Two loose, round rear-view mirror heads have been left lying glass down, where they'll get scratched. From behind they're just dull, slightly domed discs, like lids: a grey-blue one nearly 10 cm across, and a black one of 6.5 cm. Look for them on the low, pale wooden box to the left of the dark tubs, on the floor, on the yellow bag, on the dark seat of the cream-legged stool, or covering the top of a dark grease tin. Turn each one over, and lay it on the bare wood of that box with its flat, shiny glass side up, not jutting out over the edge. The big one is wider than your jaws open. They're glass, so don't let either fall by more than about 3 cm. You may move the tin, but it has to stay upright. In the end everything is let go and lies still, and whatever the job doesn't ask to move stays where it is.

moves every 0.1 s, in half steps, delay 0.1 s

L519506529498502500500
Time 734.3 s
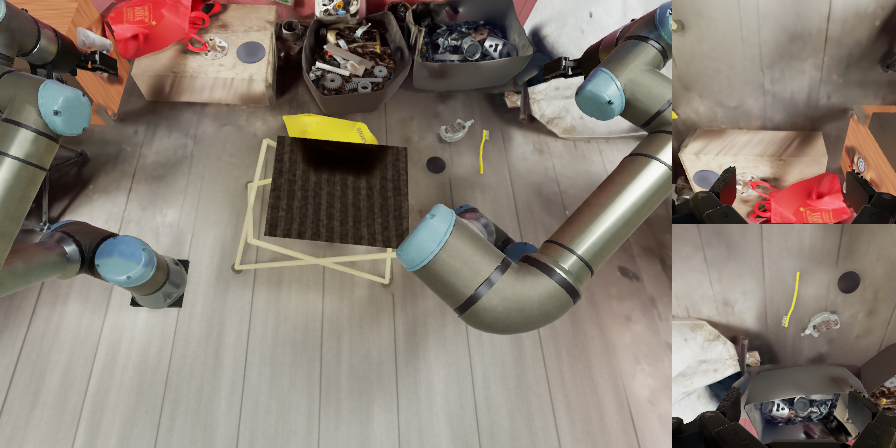C567 R633670412501587549400500502088 L369673416501588547400500502088

L537512558496506502500
L563518597492510502500
L575522612492512502500
L582524626490512502500
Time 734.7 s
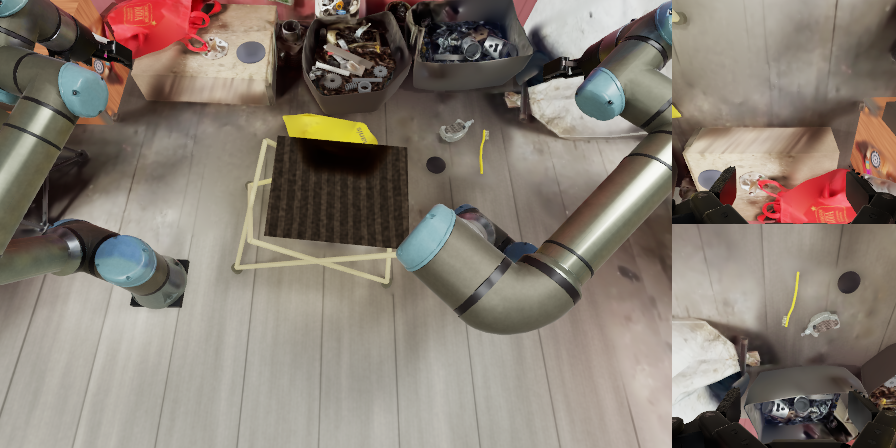C567 R633670412501587549400500502088 L376675428502590544400500506088

L582524624492512502500
L582524626492512502500
L582526624492512502500
L582526626490512502500
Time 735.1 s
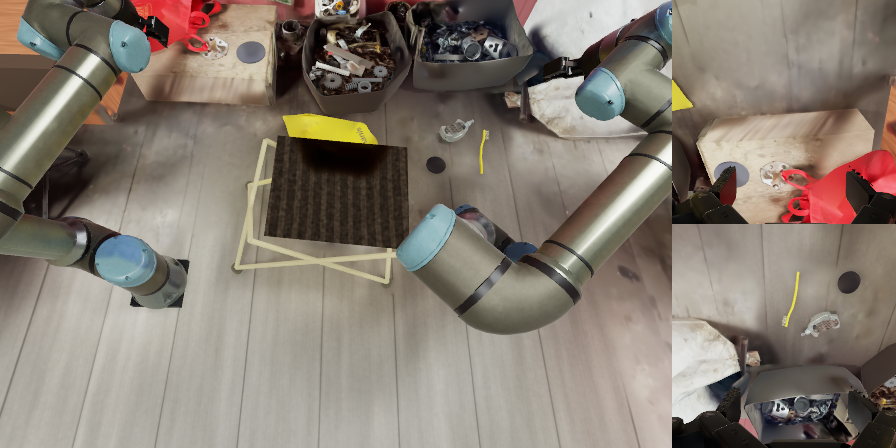C567 R633670412501587549400500502088 L391680451504592539401499513088

L582524624490512502500
L582526624490512502500
L582526624490512504500
L582526624490512504500
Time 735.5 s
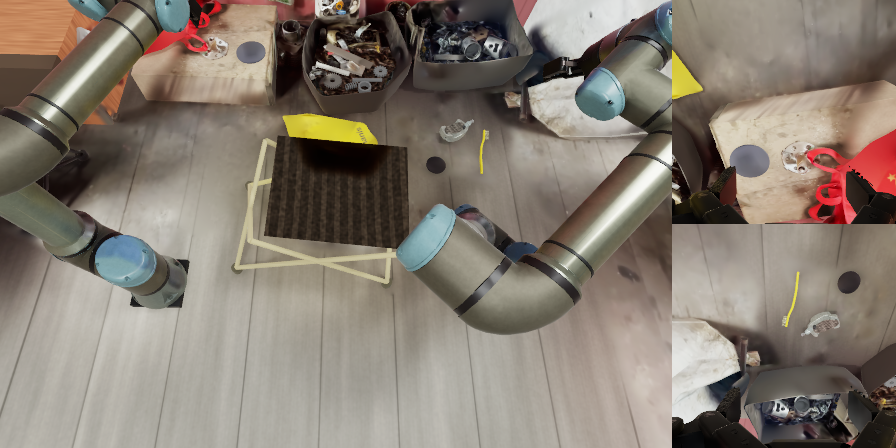C567 R633670412501587549400500502088 L405685474506594532402499521088

L582526624492512502500
L582536622492512502500
L580544622492512502500
L575566612490510502500
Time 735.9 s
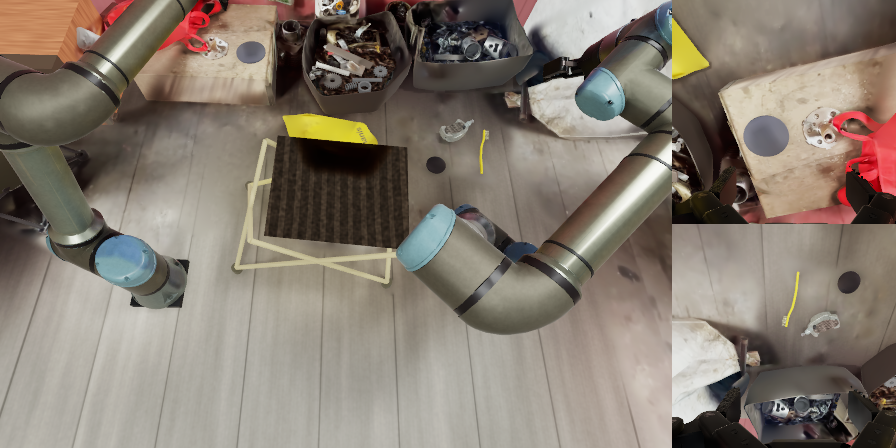C567 R633670412501587549400500502088 L420690497507596527404499528088

L567584603492508502500
L556612583494508502500
L547624570496506502500
L537634554496506500500
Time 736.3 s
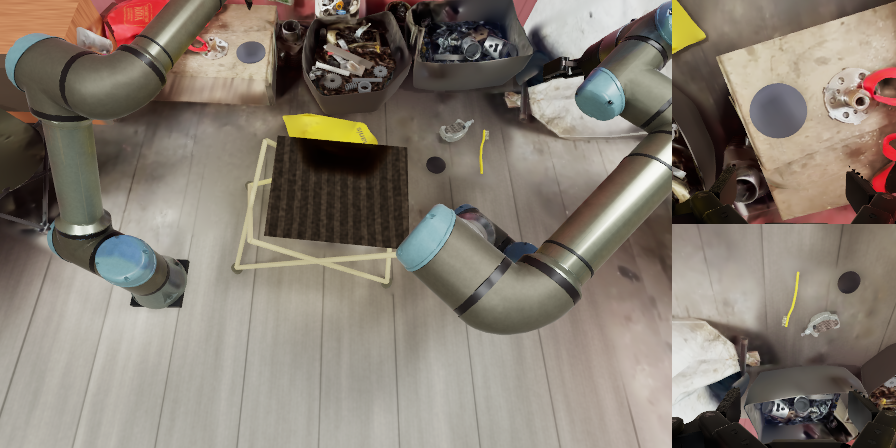C567 R633670412501587549400500502088 L432706514507597522406499533088

L534634548
L526610535498504500500
L519588527
L511544515
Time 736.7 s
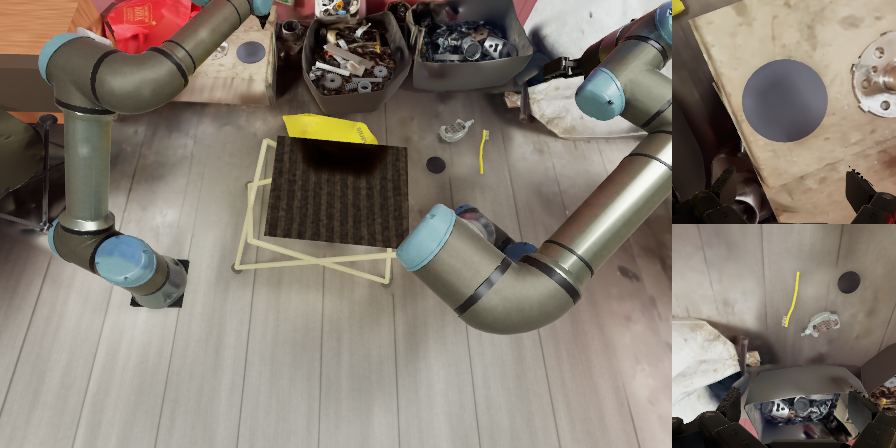C567 R633670412501587549400500502088 L437729523507598520407500536088

L506518506
hold
hold
hold
L506522502498500500462
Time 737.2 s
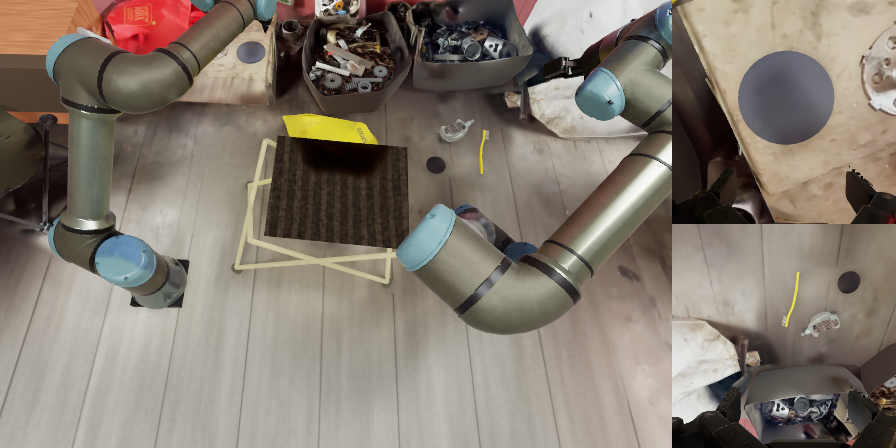C567 R633670412501587549400500502088 L438732524507598520407500536088

L508544504498500500462
L508556504500500500464
L504552502500500500480
L502544500
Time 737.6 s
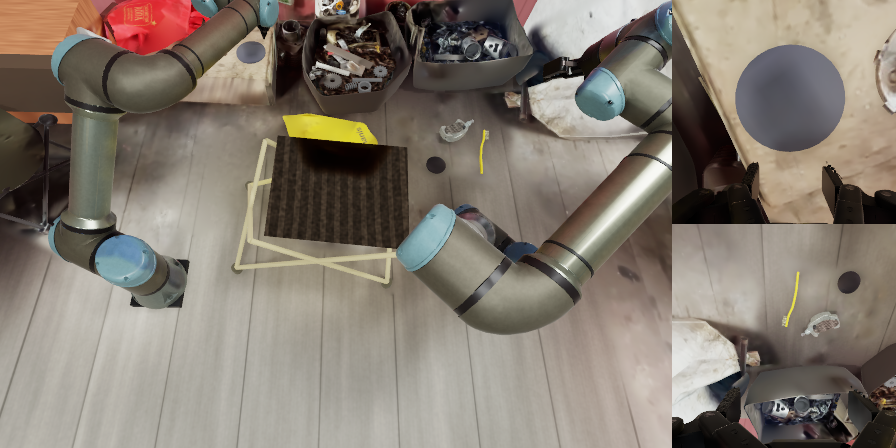C567 R633670412501587549400500502088 L439739525507598519407500536052

L500536500
L494520490
L491510480
L484500459
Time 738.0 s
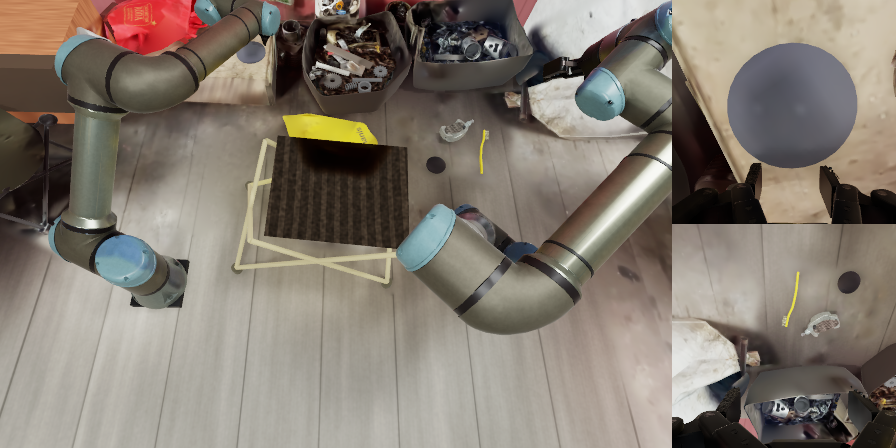C567 R633670412501587549400500502088 L439745524507598519407500536050

L480496449
L475496435
L473496429
L472496425
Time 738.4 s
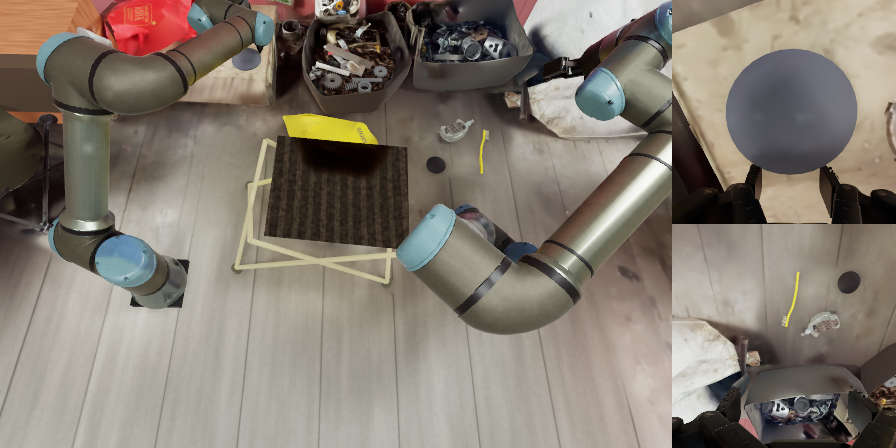C567 R633670412501587549400500502088 L435745514507598519407500536050

L472496425
L477496441
L482496455
L487496469
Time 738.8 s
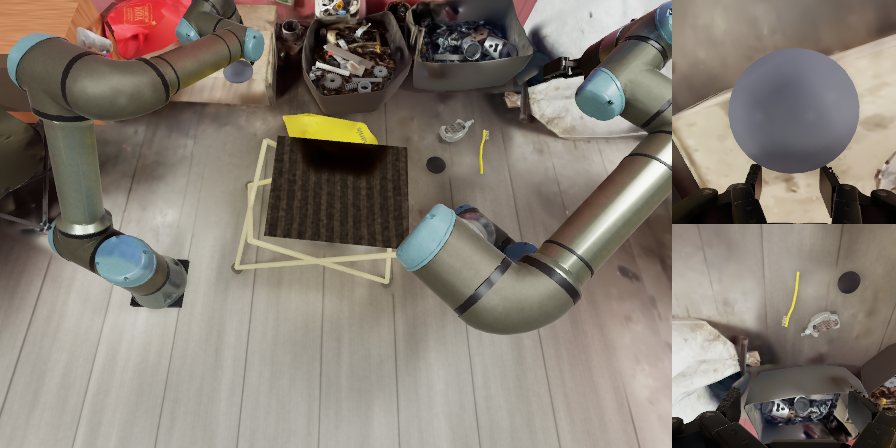C567 R633670412501587549400500502088 L430745501507598519407500536050

L489498471
L495496484
L498498494
L500472502
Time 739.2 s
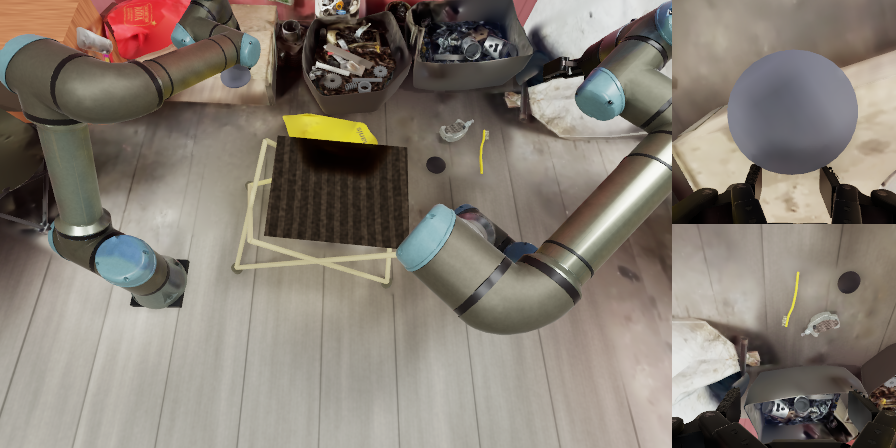C567 R633670412501587549400500502088 L428745497507598519407500536050

L502448504
L495424488505484480486
L486422467510470462486
L473442443515454441487
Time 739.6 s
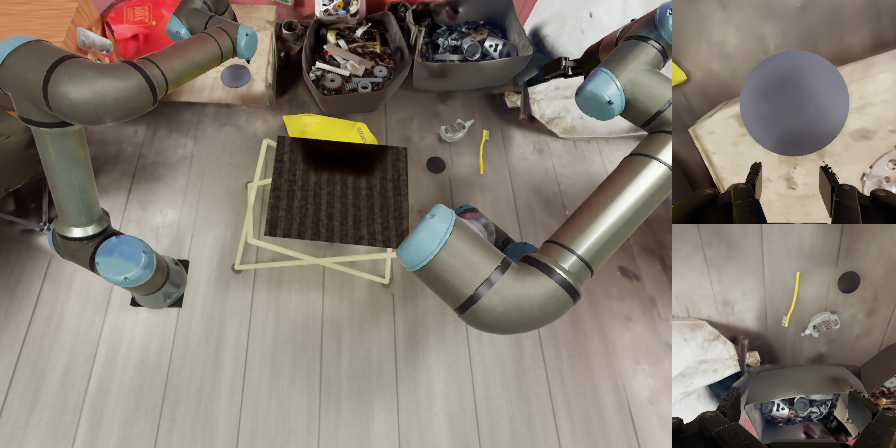C567 R633670412501587549400500502088 L428736496513597521405506531043

L469466434515448433500
L465484428518444425500
L465482428518444427500
L466482426518444427500
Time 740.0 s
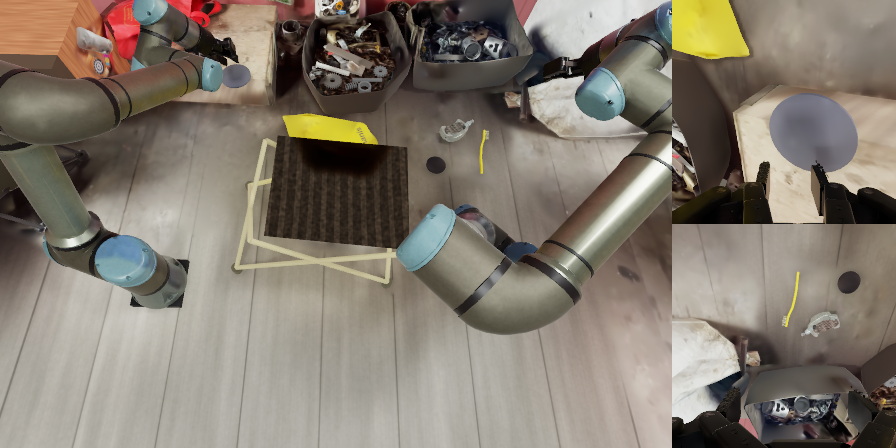C567 R633670412501587549400500502088 L423730484542582540411545503036

L464482426516444427500
L465490432516444427500
L467498436516444427500
L482536465513446431500
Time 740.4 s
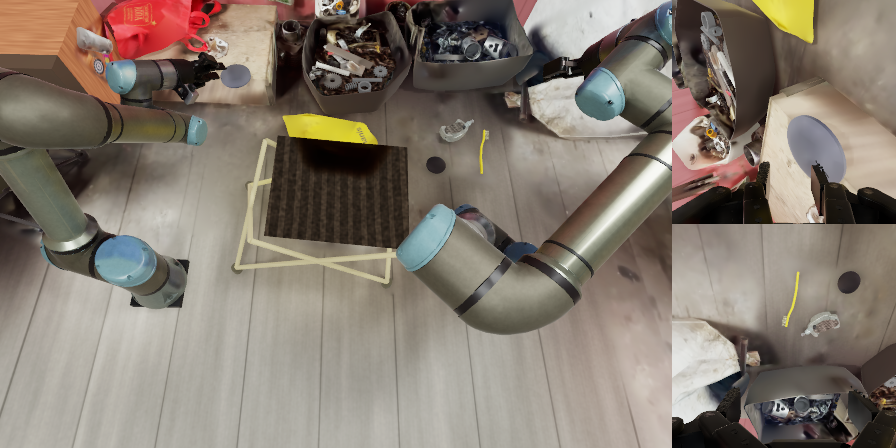C567 R633670412501587549400500502088 L417727471555552566444581483036

L493568488513450433500
L506584510508462450500
L507574514506474466500
L507540512503488486500
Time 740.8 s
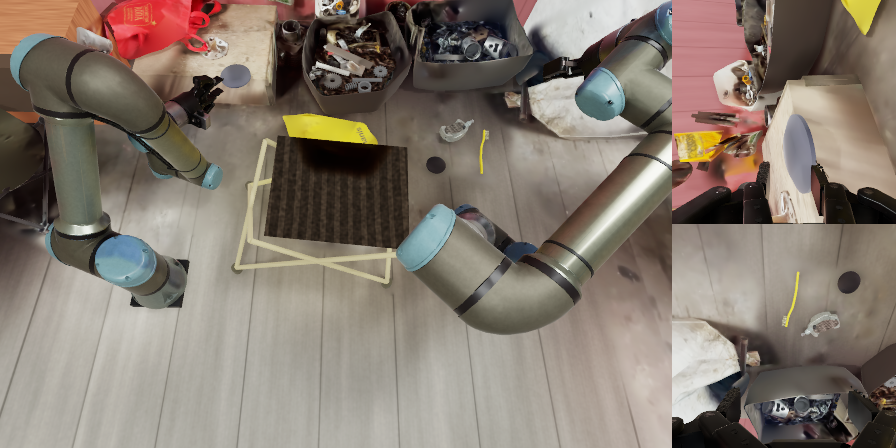C567 R633670412501587549400500502088 L415738469548526584484597479036

L502518506502496494500
hold
hold
hold
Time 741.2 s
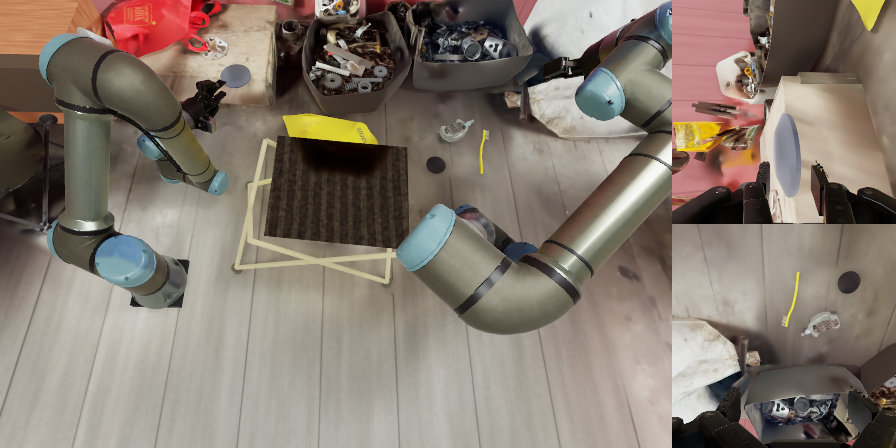C567 R633670412501587549400500502088 L416742470546523586489597480036

hold
L507510514
L515520529
L522520539
L522510539
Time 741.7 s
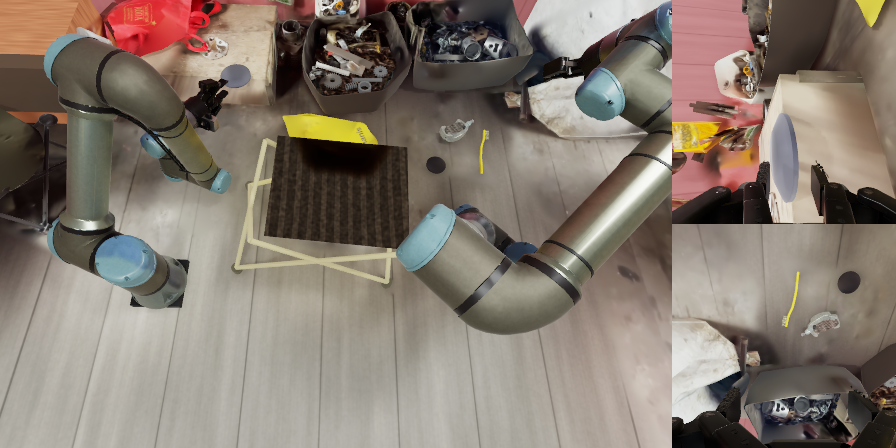C567 R633670412501587549400500502088 L418744474546522586489597480036

L522502539
L520500539
L515492525498500500492
L507484512498500500492
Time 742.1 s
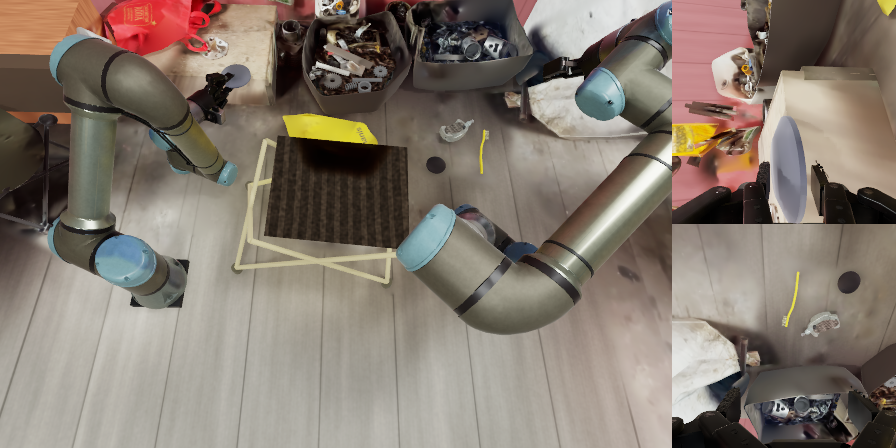C567 R633670412501587549400500502088 L421744481546523586489597480036

L504474504500500500464
L502474504500500500471
L502482502500500500473
L502494500500500500485
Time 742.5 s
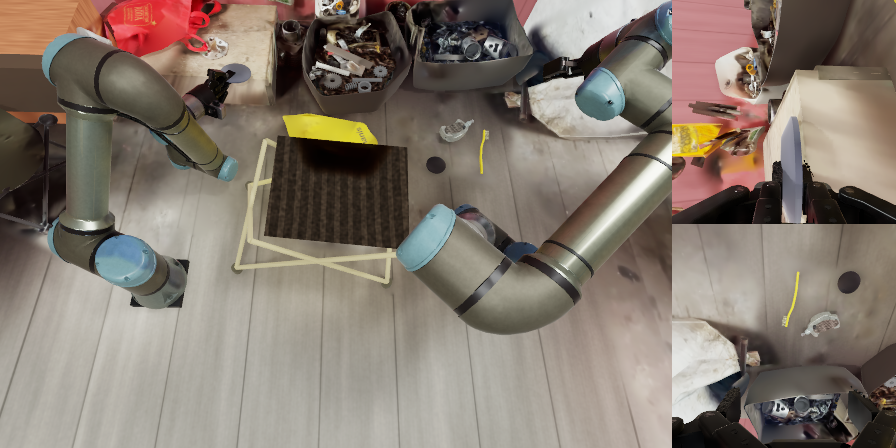C567 R633670412501587549400500502088 L422740482546523586489597480015

L500500500500500500486
L500500500500500500486
hold
hold
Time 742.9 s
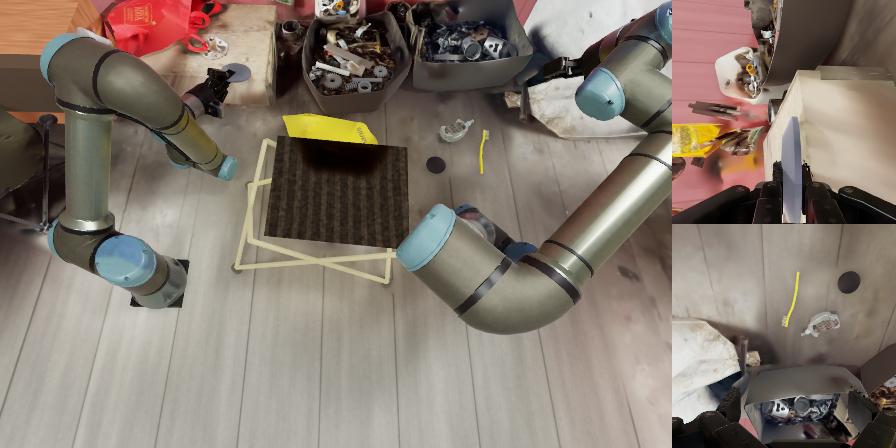C567 R633670412501587549400500502088 L422740482546523586489597479015

hold
R490514502496500500500 L496484490
R480526503494500500500 L491468482
R466550508488500501500 L491442486507504516490
R459562510486500501500 L492428496514510535490
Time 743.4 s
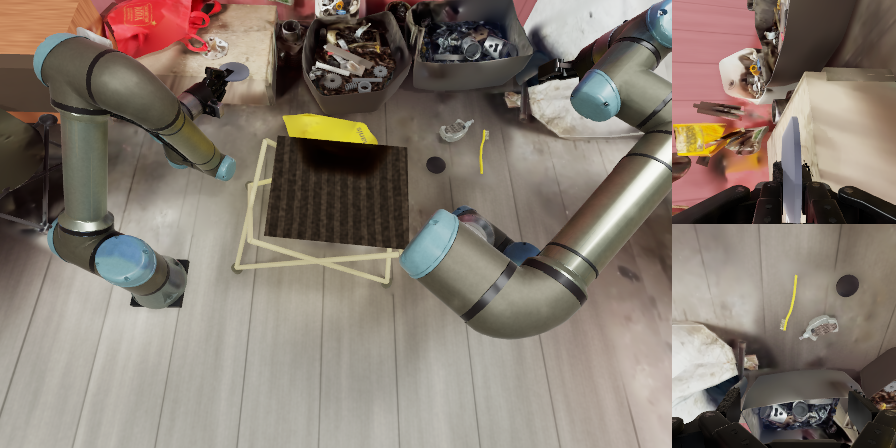C567 R631673412502589546400501502088 L421736480546523586488597480015

R449576512482500501500 L501436518525518563490
R443580511482500499500 L508458532532520580490
R439584511480500501500 L514470547536524590490
R441584511480500501500 L514470545536524590490
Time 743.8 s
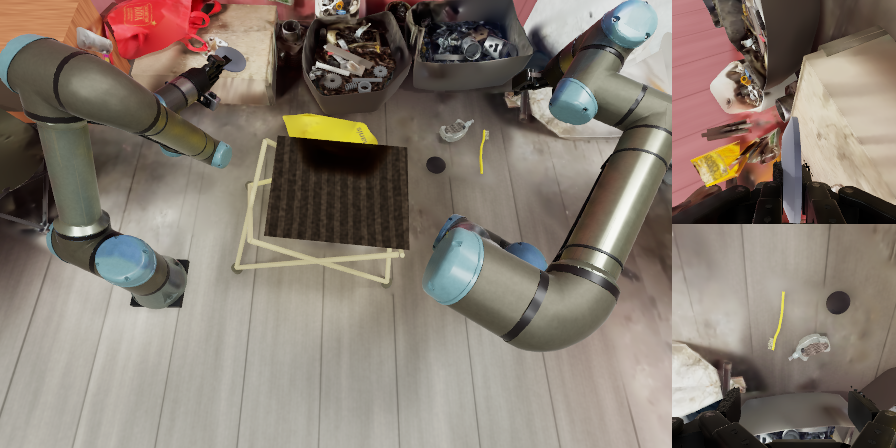C567 R622686414501593537400501502088 L422726484545528585449586498014

R441584511480500501500 L512468547536524590490
R441584513480500501500 L512470547536522590490
R441586513480500501500 L514472547536524588490
R441586511480500501500 L514474545534526588490
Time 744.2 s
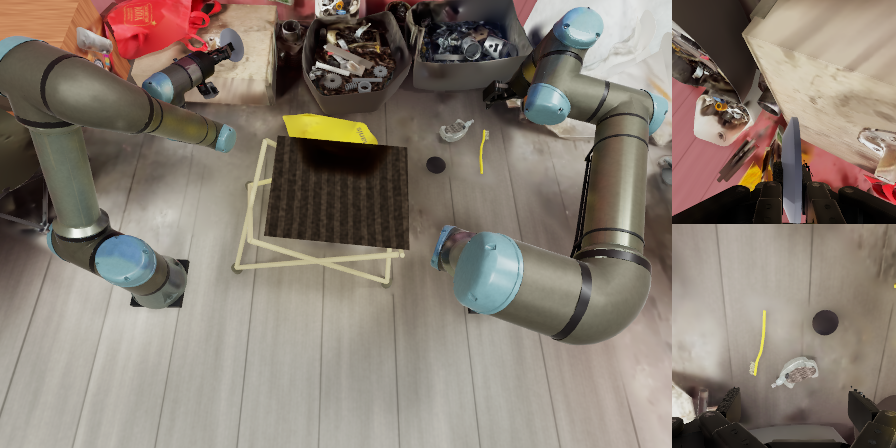C567 R611701416501597525400500502088 L424721492540533585413542524014

R443588509482500499500 L514486545534528588490
R447588509482500499500 L514492545532530590490
R453590510484500499500 L514506543530532590490
R455592510484500501500 L512514543526534589490
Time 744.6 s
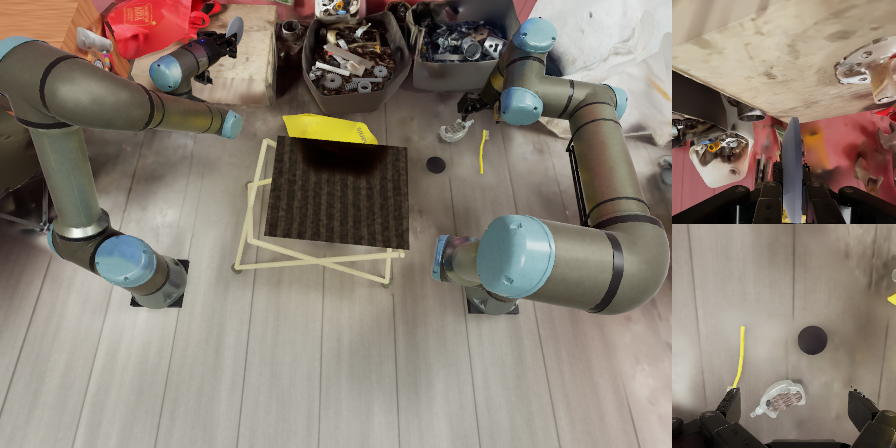C567 R601717418501599513400501502088 L426718501536536586412483544014

R462596506488500501500 L512522541524534589490
R466598506488500501500 L512524543524534589490
R474600505492500500500 L512524543526534591490
R476600505492500500500 L512524543526536589490
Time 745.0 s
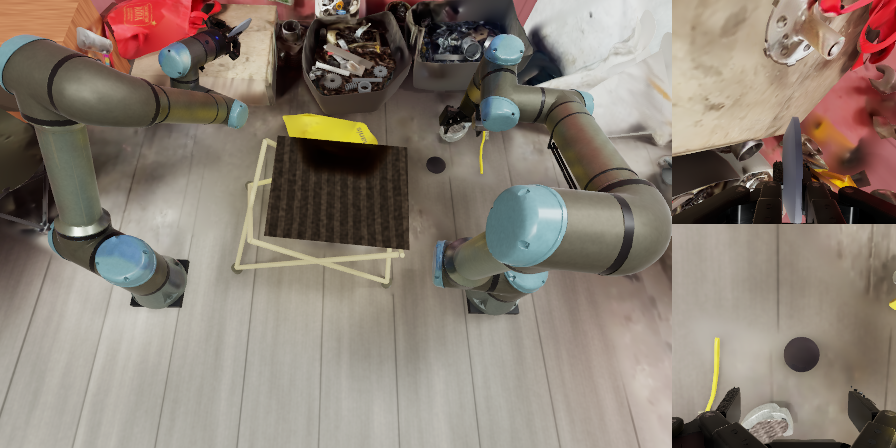C567 R594735420500600505400500502088 L428721508532542585448433553014

R482602501 L514526543524536589490
R484602501494500500500 L512532543524534587490
R488594501 L512556535515522561490
R488586501 L509582528509512530490
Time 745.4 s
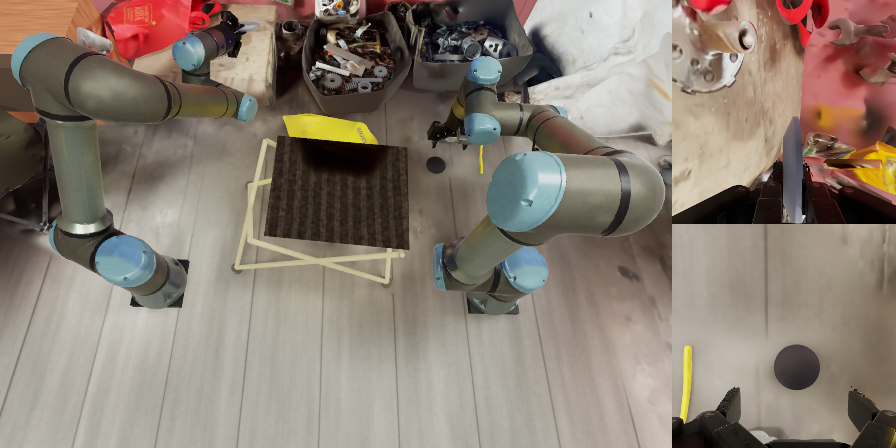C567 R591753420500600502400500502088 L430726516526545585504411546014

R492566500498500500500 L505574514502502506490
R492550500 L502554506
R496526500 L500522500
R498512500 L500516500
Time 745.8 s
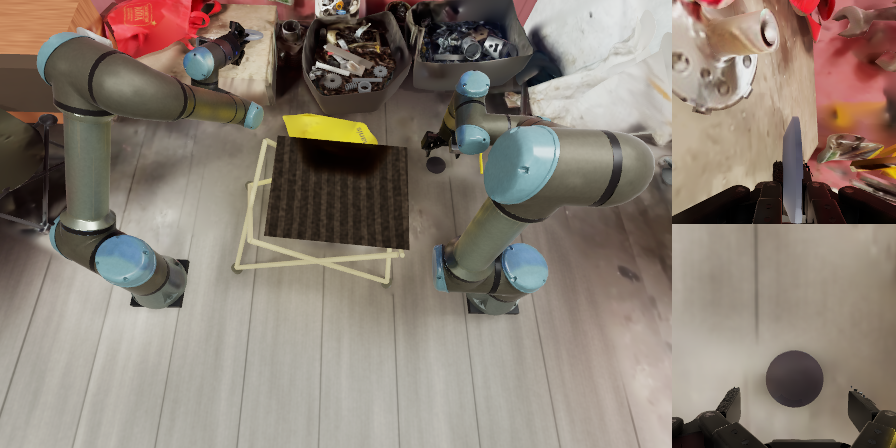C567 R589764421500600501400500502088 L431737519525545586512411543014

L500504500
hold
hold
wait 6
R498522500 L500500498500500500514
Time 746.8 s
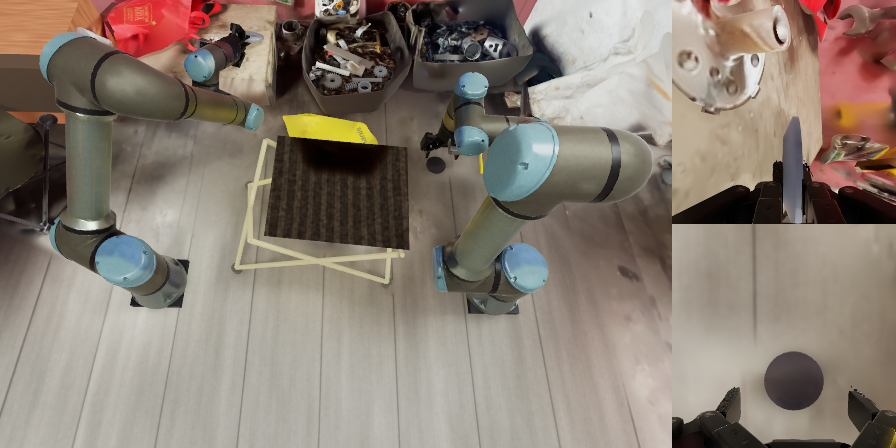C567 R589765421500600501400500502088 L431738519525545586512411544014

R496546500 L500500498500500500514
R496558498 L498502490500500500514
R496552498 L495502482500500500506
R498536500498500500490 L491500472
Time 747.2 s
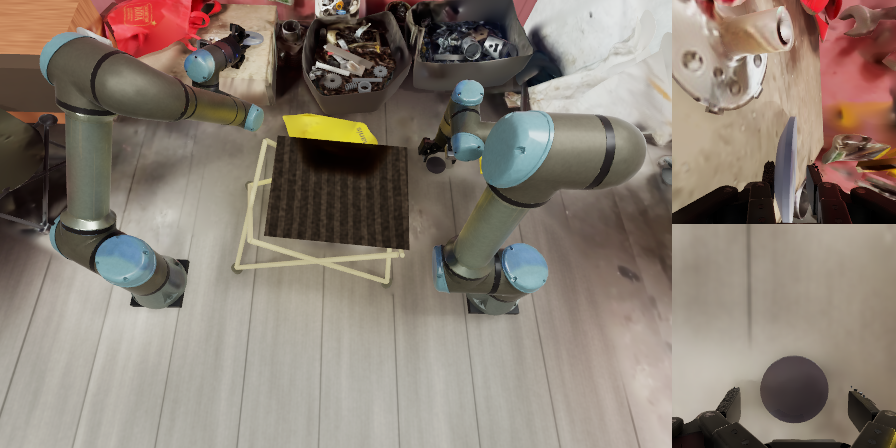C567 R589772421500600501400500502088 L431739518525545586512411544028

R498524500498500500490 L490496467
R498510500500500500466 L490494461
R498504500502500500475 L490494457
R498502500500500500478 L488462455
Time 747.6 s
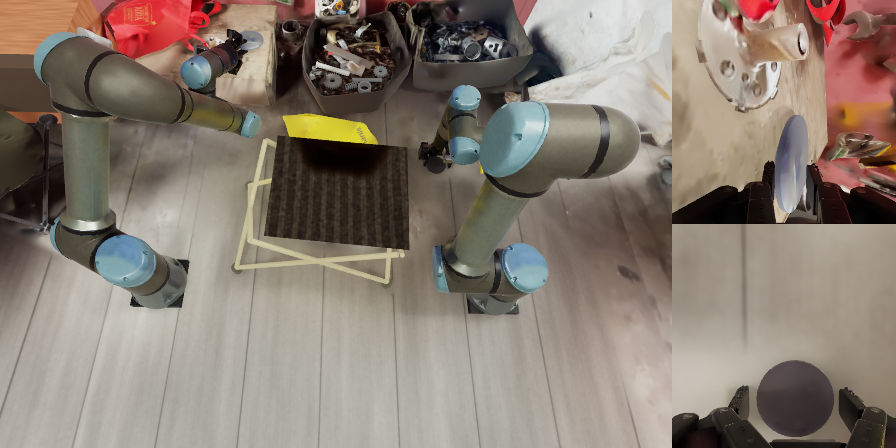C567 R588777421501600500400501502070 L429739512525546586512411544028

R500502500500500500490 L488434457
R500502500500500500490 L490424465
R500502500500500500490 L493438472
L497466486
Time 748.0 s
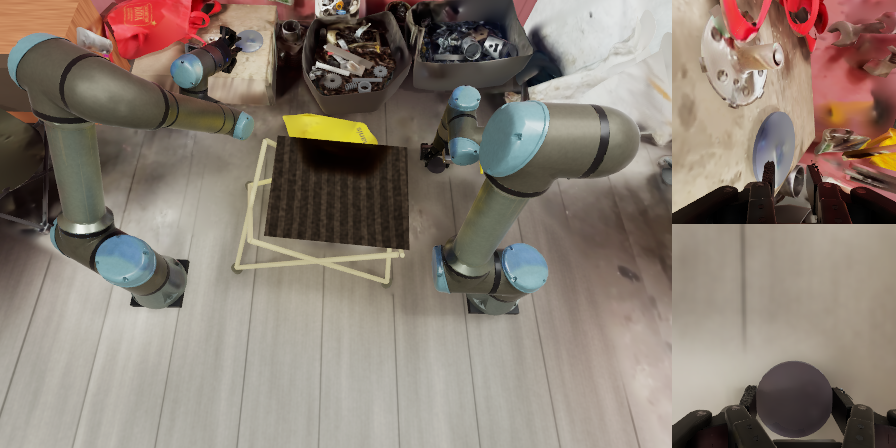C567 R588777421501600500400501502063 L427729505525545586512411544028

L498484494
hold
hold
R500474498 L503492488494498492509
R500448498 L505482478489496483509
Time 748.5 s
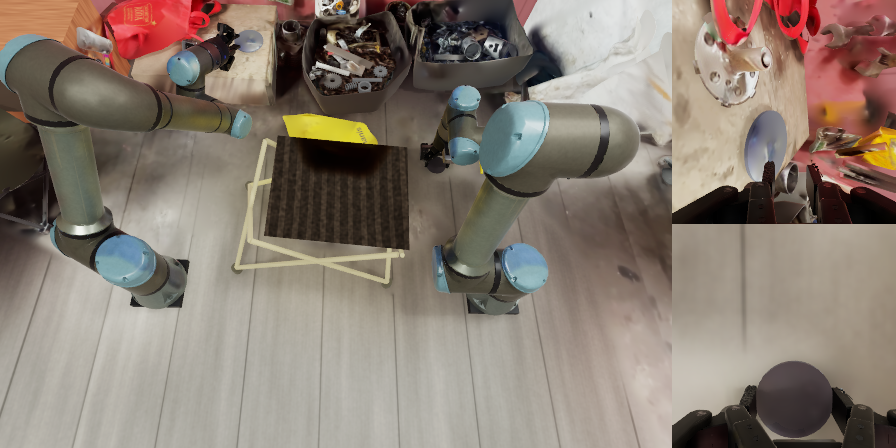C567 R588777421501600500400501502063 L427726503525546586512411544029

R496402502 L510470462481492473508
R494378506502500502490 L512464457478490469500
R477360511504504506490 L515460449474488463500
R465362516506506510490 L515458447472486461500
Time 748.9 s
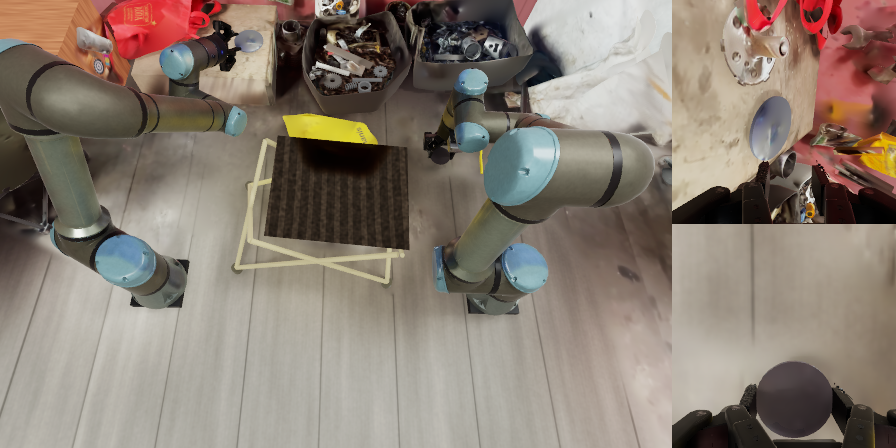C567 R588760421500600500400500502063 L428721497528551581495416555037

R439372525507508514490 L517456445472486459500
R422380532507510518490 L517456445472486461500
R394398541509514524490 L517456447472488461500
R382410546511516529490 L515456447472488461500
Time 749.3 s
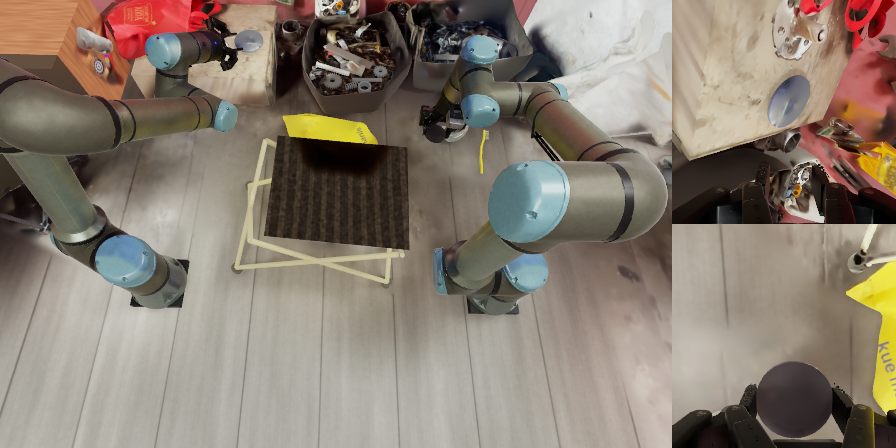C567 R576737425490599504401490508063 L431713487535557574469432567037

R367428550512518533490 L515456447472488459500
R363438553512518533490 L513458445472486459500
R359446555512520533490 L515458445472486459500
R359446557512520533490 L515458445472486461500
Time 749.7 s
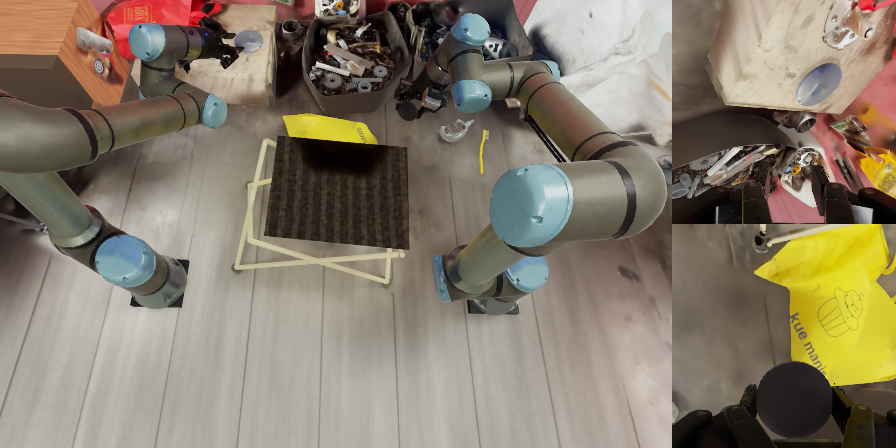C567 R553724435472595513406470517063 L434705477545559567449456574037

R359446557512520535490 L515456447472486461500
R357444555512518535490 L515456447472486461500
R357446555512518535490 L517456449472486459500
R359446555512520535490 L518458451472488459500
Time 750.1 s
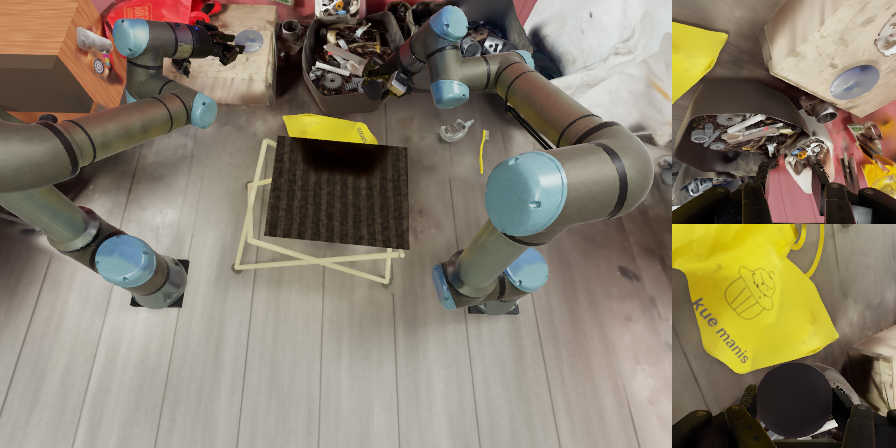C567 R527714445455585525418449525063 L437697467554558561434484574037

R359446555512520535490 L524460457472488461500
R359444553512520533490 L532460462472488461500
R359444553512518533490 L545460472472486461500
R361446555512518533490 L553460481472486459500
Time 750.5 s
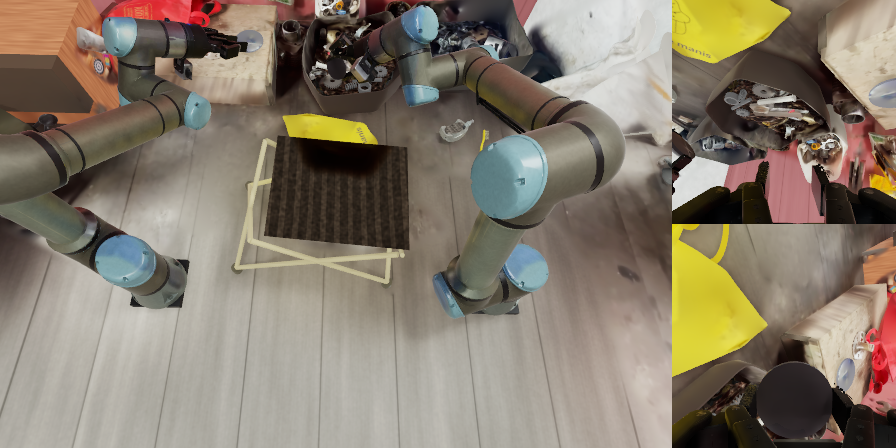C567 R501704455442572538434431530063 L442690460564553556428515568037

R361446555512518535490 L558466493474488465500
R359446555512520535490 L558472501478490469500
R378452546511518531490 L550480506485494477500
R396460539509514524490 L538486506489494483500
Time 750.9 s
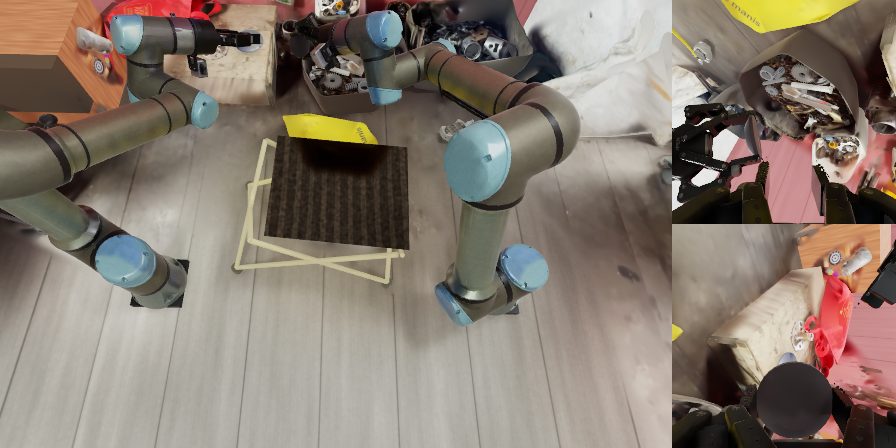C567 R476694466433555551455416531063 L453684459571547553430541558037

R443478521505508514490 L520492503494498492500
R476490507504502506490 L508496500
hold
hold
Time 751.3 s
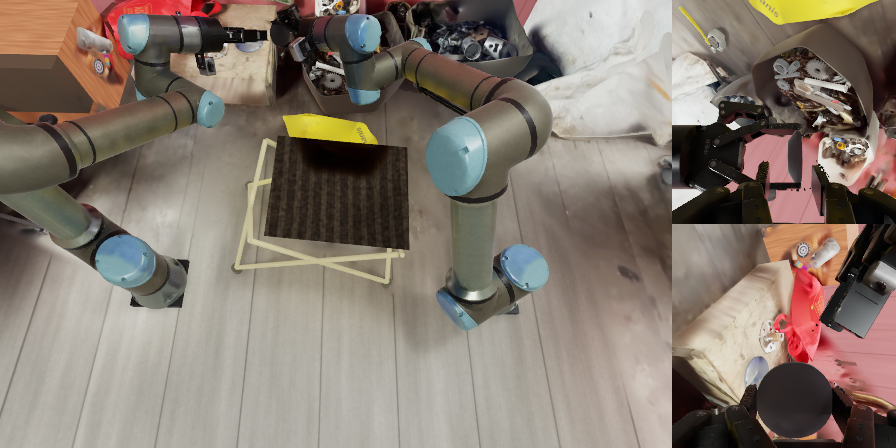C567 R466691469432547556463412530063 L456682459573545552431547555037

hold
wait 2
L511510515500500500492
L521518527500500500492
L530524534500500500492
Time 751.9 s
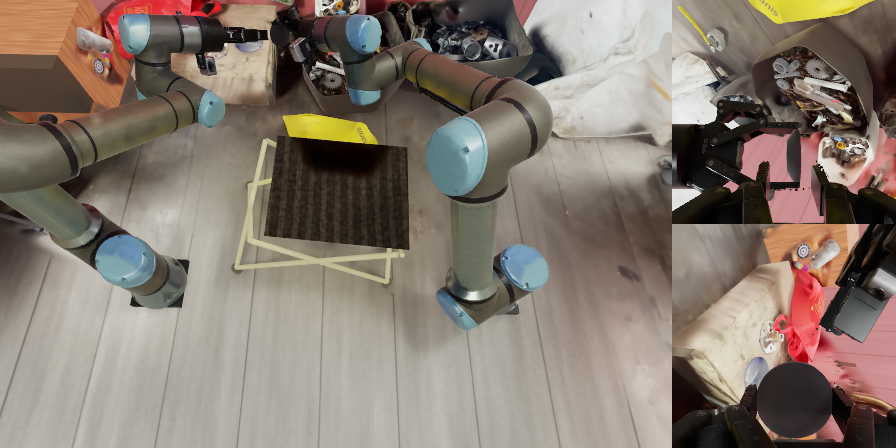C567 R466691469431547556463412529063 L457683461573544552431547556033

L533522530
L533520524
L531518522
L519512513500500500471
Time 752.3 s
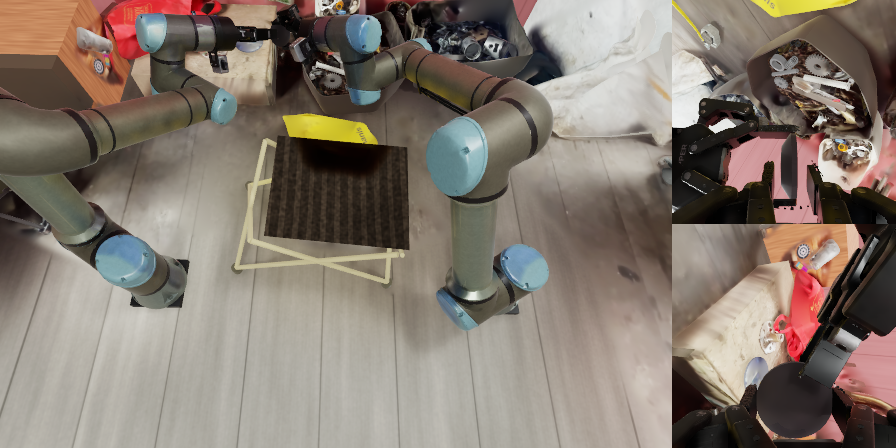C567 R466690469431547556463412529063 L463687466573544552431547556029

L510506506500500500471
L502500500500500500473
L500500500500500500486
L500500500500500500486
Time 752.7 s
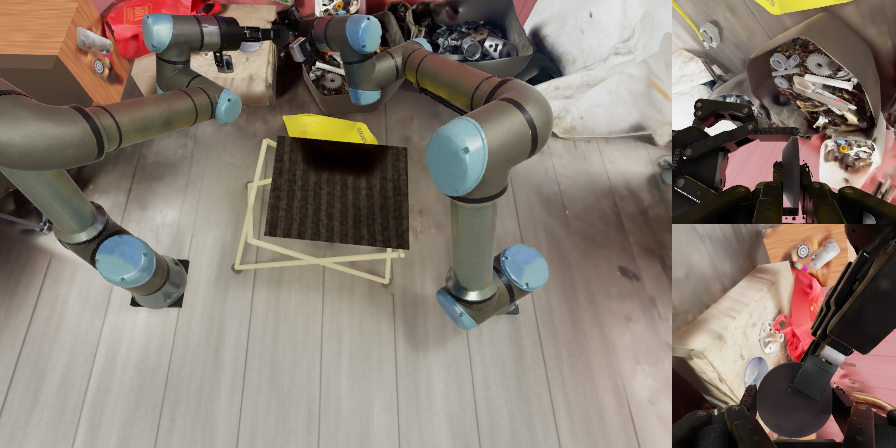C567 R466690469431547556463412529063 L465688467573544552432547556014

L500500500500500500486
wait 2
R500500500500500500525
R500500500500500500525
R519488485500500500525
R538474470500500500513
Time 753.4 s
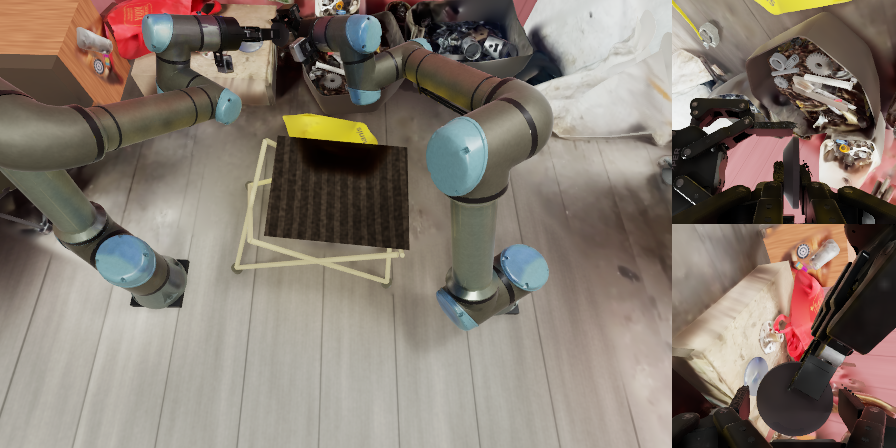C567 R466690469431547556463412529081 L465688467573544552431547556014

R575456448507492488500 L483514511513508515490
R599450437515484475500 L465526520527516529490
R605462445530470455500 L440542535542524550490
R592480460539460446500 L432546539549528558490
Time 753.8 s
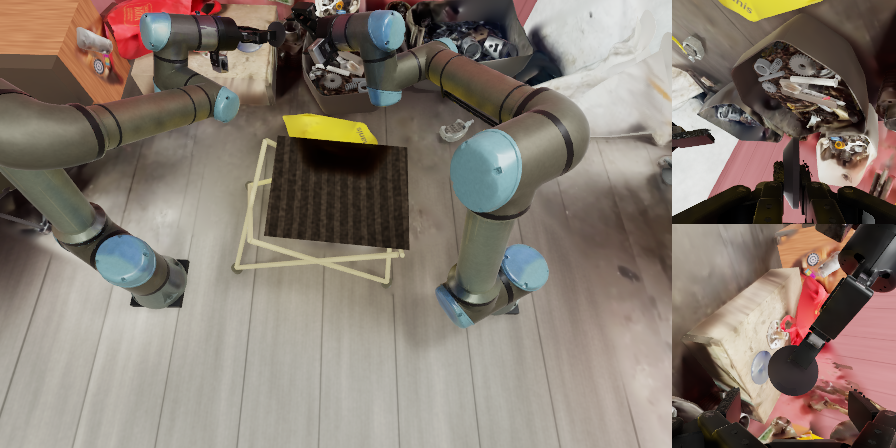C567 R480683460433550554453414521088 L461692470571547553430532564014

R581494476543454438500 L424552546555532563490
R581494476541454438500 L424552544555532563490
R581494478541456436500 L422554546553532563490
R581494476543456436500 L424552544553532565490
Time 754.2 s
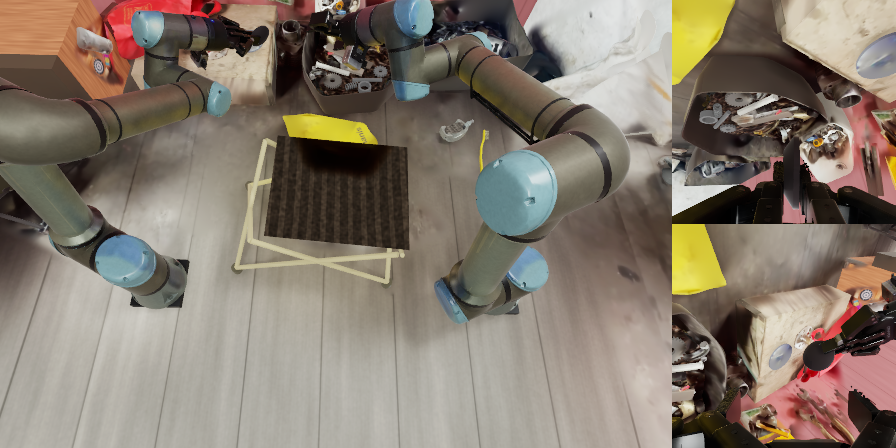C567 R495680454439561551423438483088 L447701478561555557442481579014

R581494478543456438500 L422554544553532565490
R581494478543454438500 L424554544555532563490
R571494481537460446500 L426560544555532563490
R563496483532466452500 L430566545555532563490
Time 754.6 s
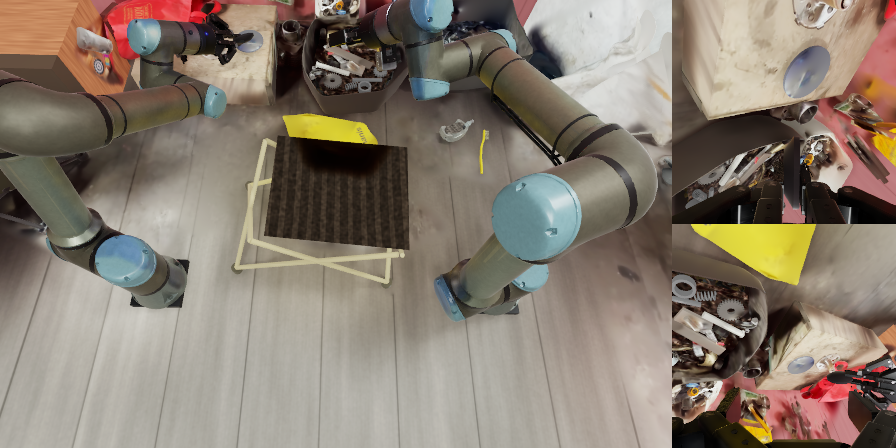C567 R510679450450569553417481447088 L433710486550556565476436573014

R536498492517482473500 L444586541549528558490
R516502497507492488500 L456602540543526552490
L480608531530518538490
L493600524523514527490
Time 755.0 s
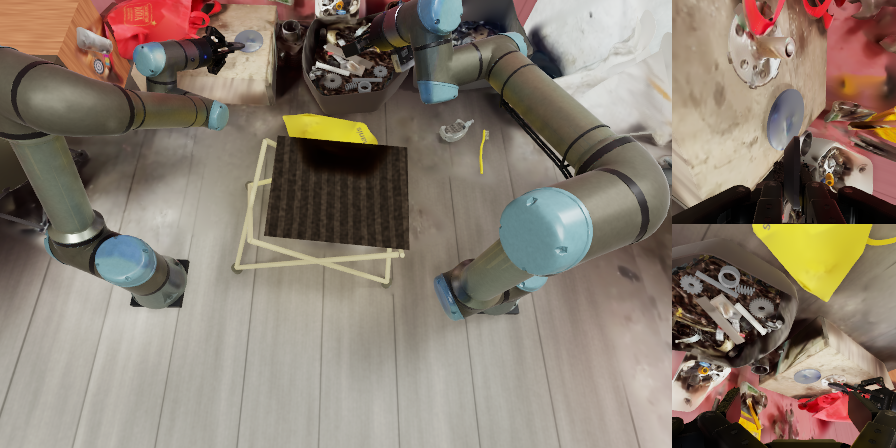C567 R516678448455571555422500437088 L423726494543552574514415551014

L502574510511506513490
L500554504506504506490
L500524500
L500512500
